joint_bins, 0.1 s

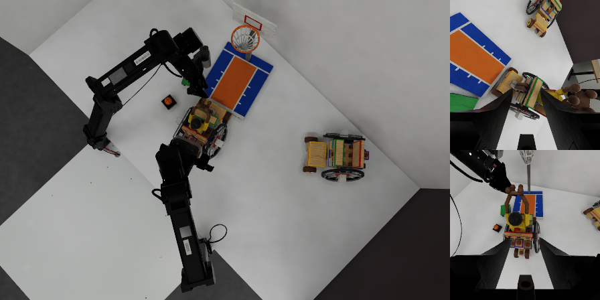R joints 59 84 94 -59 25 30, 263 -23 268, 64 31 -71, 35 -93 -9, 57. L joints -13 124 137 -86 41 12, 416 88 226, 4 -69 -73, -54 -63 56, 51. Camera 244 -179 1233, 8 7 -99, 71 -70 0

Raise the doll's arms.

128 140 140 139 138 123 165 127 115 109 125 105 125 133
